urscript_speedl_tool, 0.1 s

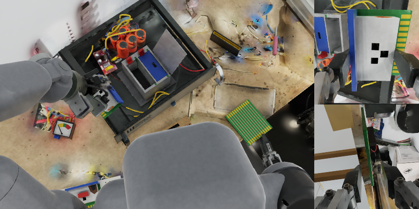R 354 1289 264, -30 0 95, 0 -100 0, 31. L -156 1082 353, 28 94 20, -76 34 -55, 55. Camera 1293, 0 96 28, 100 0 0

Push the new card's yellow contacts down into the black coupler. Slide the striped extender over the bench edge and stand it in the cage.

speedl(in_tool([0.009, 0.002, 0.028, 0.00, 0.00, 0.00]), a=5) # right
rq_move(170) # right
speedl(in_tool([0.000, 0.000, 0.000, 0.00, 0.00, 0.00]), a=5) # left
rq_move(214) # left
